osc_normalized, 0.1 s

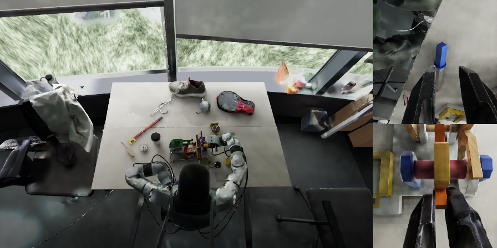R 335 -93 51, -8 63 -77, 99 13 0, 10. L 109 106 63, 9 -19 -98, 88 48 -1, 22. Camera -92 37 1154, 46 1 -89, 7 -100 2

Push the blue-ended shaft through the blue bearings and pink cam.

[0.000, 0.000, 0.000, 0.000, 0.000, 0.000, 1.00, -0.005, -0.005, -0.013, 0.009, -0.010, -0.015, 0.48]
